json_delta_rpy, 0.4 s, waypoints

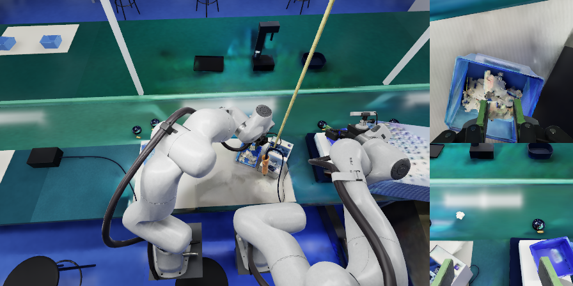R 352 -547 390, 84 1 -55, 1 -100 0, 86. L 447 -240 101, 9 -2 -100, -15 -99 0, 26. Camera -178 6 1176, 52 -3 -85, -6 -100 0

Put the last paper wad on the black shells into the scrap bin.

{"left": {"position": {"x": 3.0, "y": 7.7, "z": 3.6}, "rotation": {"roll": -0.4, "pitch": -1.9, "yaw": -2.7}, "grip": 0.00}}
